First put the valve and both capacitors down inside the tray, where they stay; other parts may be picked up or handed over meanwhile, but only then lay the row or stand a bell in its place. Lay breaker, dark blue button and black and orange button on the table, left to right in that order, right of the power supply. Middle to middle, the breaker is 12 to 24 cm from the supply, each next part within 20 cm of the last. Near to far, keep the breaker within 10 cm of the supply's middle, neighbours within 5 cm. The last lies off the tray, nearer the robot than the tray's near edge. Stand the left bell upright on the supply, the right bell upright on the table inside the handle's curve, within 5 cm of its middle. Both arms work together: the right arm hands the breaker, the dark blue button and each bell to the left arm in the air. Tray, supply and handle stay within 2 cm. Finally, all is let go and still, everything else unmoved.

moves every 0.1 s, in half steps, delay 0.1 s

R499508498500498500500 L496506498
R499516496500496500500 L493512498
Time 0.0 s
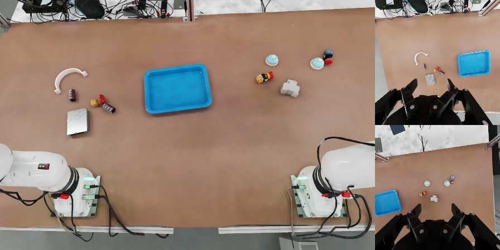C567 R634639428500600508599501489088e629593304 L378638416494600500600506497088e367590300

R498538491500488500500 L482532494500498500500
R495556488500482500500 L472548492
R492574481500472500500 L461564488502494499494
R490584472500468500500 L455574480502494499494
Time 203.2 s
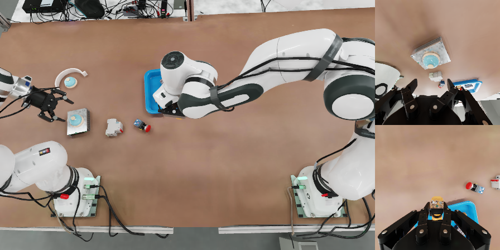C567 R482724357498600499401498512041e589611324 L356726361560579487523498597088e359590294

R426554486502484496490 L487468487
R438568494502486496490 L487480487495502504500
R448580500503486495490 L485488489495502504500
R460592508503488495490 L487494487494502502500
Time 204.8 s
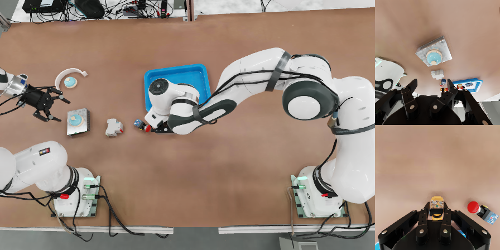C567 R469751350499600497400499498041e575630331 L355722359558580485524500597088e361589290

R489526515507502496490 L497496503
R489526515507502496490 L498496504
R489526515507502496490 L498498504
R489526515507502496524
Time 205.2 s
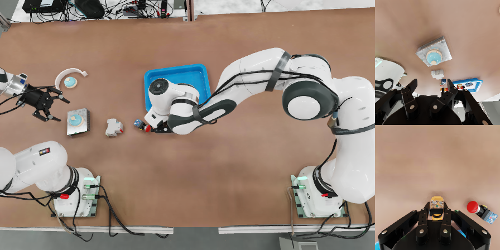C567 R469751350499600497400499498041e575630331 L354721359558580485524500597088e361589290

R490528513507502496524
R490528513507502496524
R491526511506502498517
R492522509503504497500
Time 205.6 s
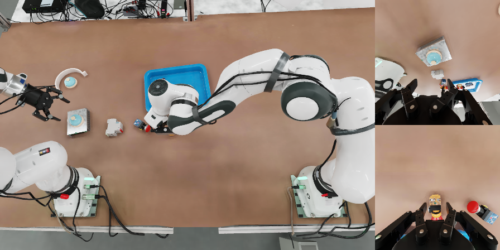C567 R469752351499600498400499497062e574631331 L354721360558580485524500597088e361589290

R495518509503504497500
R495516509503504497500
R496516508503504497500
R496518508503504497500
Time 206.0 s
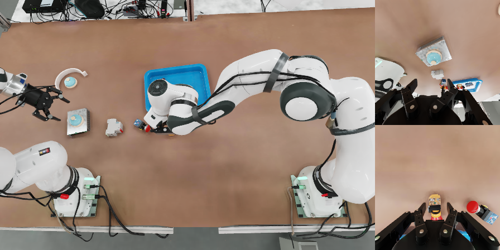C567 R468752351499600498400499497064e574631331 L354721360558580485524500597088e361589290

R498518507503504497500
R498518507503504497500
R497518505503504497500
R497514505
R498510507503504497500
R498498507503504497500
R497486505
R498466504
R503448503503502495500
R507432499503502495500
R509426498
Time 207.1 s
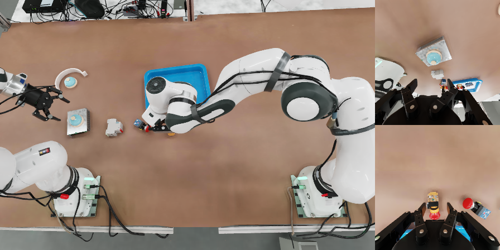C567 R466747352499600499400499497064e574630331 L354721360558580485524500597088e361589290

R512434498
R513446497497504497500
R513458497497504497500
R513468497496504495500
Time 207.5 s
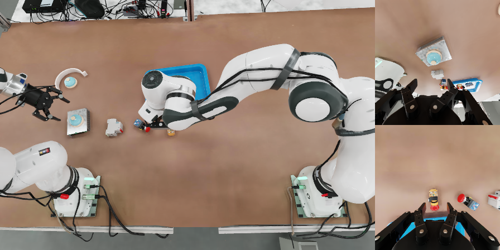C567 R466737353499600501400499497064e576625329 L354721360558580485524500597088e361589290

R513476494496502495500
R512480493
R510482494
R510482497
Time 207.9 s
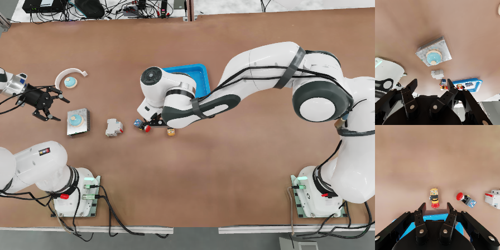C567 R466733352499600501400499498064e578623328 L354721360558580485524500597088e361589290

R510482497
R510482497
R509488495
R509492495
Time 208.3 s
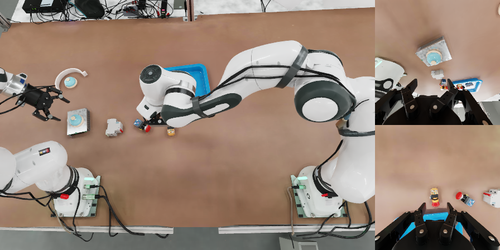C567 R467730352499600501400499498064e578622327 L354721360558580485524500597088e361589290

R507498496
R509500498
R509500498
R509500498
R507500496
R507500496
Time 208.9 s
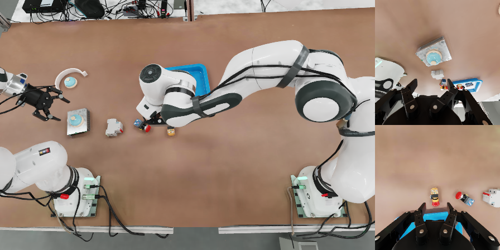C567 R467729352499600501400499498064e578622327 L354721360558580485524500597088e361589290

R506500498
R505500496
R505500496
R505500496
R505500496
R504500499
hold
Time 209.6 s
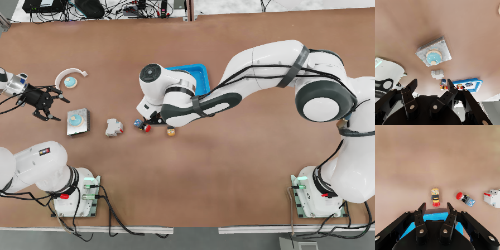C567 R467729352500600501400500498064e578622327 L354721360558580485524500597088e361589290

hold
hold
hold
hold
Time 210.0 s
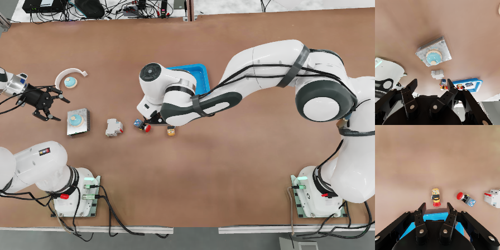C567 R468729352500600500400500498064e579622327 L354721360558580485524500597088e361589290

hold
hold
hold
hold
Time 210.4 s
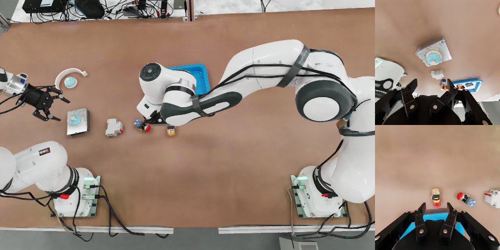C567 R468729352501600500400501498064e579622327 L354721360558580485524500597088e361589290

hold
hold
hold
hold
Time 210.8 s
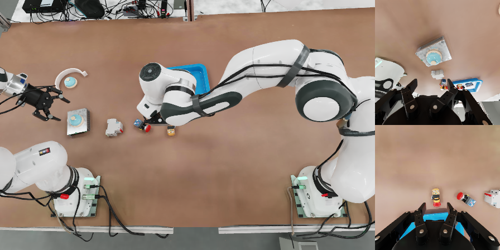C567 R468729352501600500400501498064e579622327 L354721360558580485524500597088e361589290

hold
hold
hold
hold
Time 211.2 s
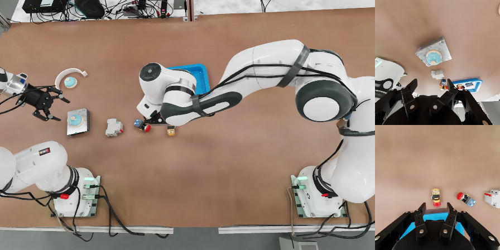C567 R468729352501600500400501498064e579622327 L354721360558580485524500597088e361589290

done
